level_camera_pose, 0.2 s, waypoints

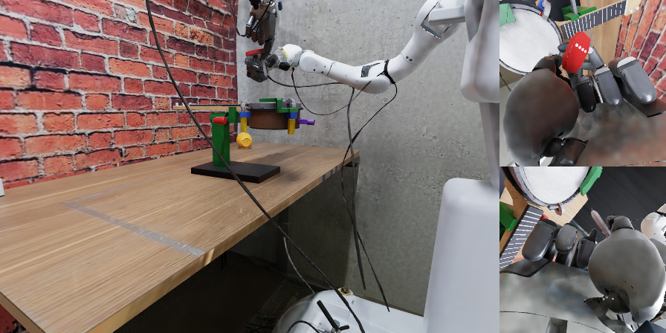R 42 -112 923, 19 50 -84, 97 -22 8, 26, tips -64 -145 228, -60 -178 227, -30 -140 134, -6 -137 139, 10 -146 127. L 41 -134 920, -29 95 -5, -11 2 99, 6, tips -53 162 213, -53 177 215, -28 153 120, -7 157 116, 12 161 110. Camera 242, 0 22 98, 100 0 0
R511472481519550416597478508026t500500500i500500500m500500500r500500500l500500500 L510466480471595495489502599006t500500500i500500500m500500500r500500500l500500500

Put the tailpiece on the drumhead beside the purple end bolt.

R510470484519550415597477509029t501499500i500501500 L510466480471595495488502599000
